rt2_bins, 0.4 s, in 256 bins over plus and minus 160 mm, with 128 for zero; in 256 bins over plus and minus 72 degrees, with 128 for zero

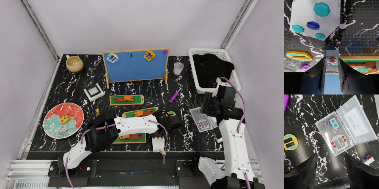R 246 -363 170, 62 -17 -77, -25 -97 0, 49. L 227 -128 29, 28 -6 -96, -1 100 -7, 20. Camera -124 -21 889, 54 -2 -84, 0 -100 2

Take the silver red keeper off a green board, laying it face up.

0 129 128 128 128 128 128 108 128 128 127 128 128 128 232
